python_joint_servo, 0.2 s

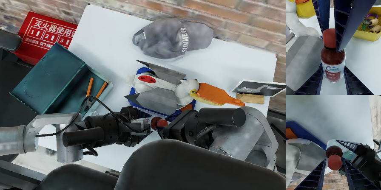R joints -25 -27 31 -133 -49 97 99, 243 7 145, 2 45 -89, -82 52 24, 43. L joints -6 60 -54 -130 12 23 87, 243 43 82, 41 -71 -57, -91 -35 -22, 45. Camera 128 35 872, 25 8 -97, 29 -96 0
right.servo_j([-0.432, -0.468, 0.537, -2.321, -0.851, 1.685, 1.726])
right.gripper.move(0.043)
left.servo_j([-0.110, 1.055, -0.948, -2.264, 0.208, 0.399, 1.519])
left.gripper.move(0.045)

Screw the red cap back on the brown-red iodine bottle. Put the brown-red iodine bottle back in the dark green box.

right.servo_j([-0.431, -0.469, 0.537, -2.322, -0.851, 1.685, 1.726])
right.gripper.move(0.044)
left.servo_j([-0.107, 1.054, -0.949, -2.261, 0.206, 0.402, 1.520])
left.gripper.move(0.001)
